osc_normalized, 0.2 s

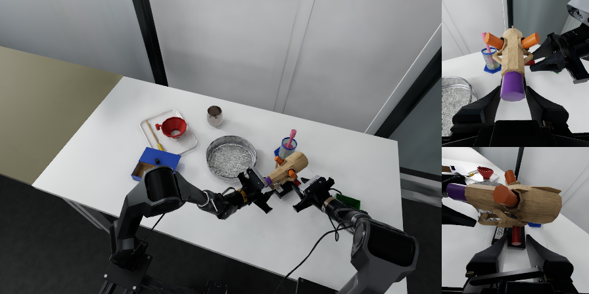R 385 -171 94, 61 65 -46, 78 -59 20, 33. L 344 -66 88, 73 -55 -40, -61 -79 -3, 49. Camera -109 -50 928, 55 19 -82, 33 -95 -1

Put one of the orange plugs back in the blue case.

[-0.068, -0.019, 0.079, -0.038, -0.047, -0.046, 0.33, -0.135, 0.128, 0.025, -0.027, 0.012, 0.002, 0.00]
